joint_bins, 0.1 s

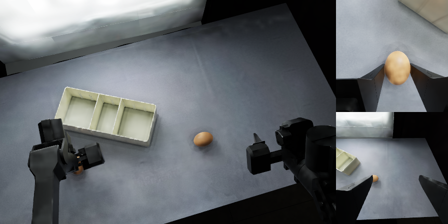R joints -1 71 73 -45 0 0, 353 -256 274, 74 -1 -67, -1 -100 1, 86. L joints 0 128 100 -54 0 -4, 461 248 28, 15 0 -99, 7 -100 1, 41. Camera 225 29 974, 32 -9 -94, -26 -97 0

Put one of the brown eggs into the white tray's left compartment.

128 128 128 128 128 128 255 128 127 129 127 128 128 107
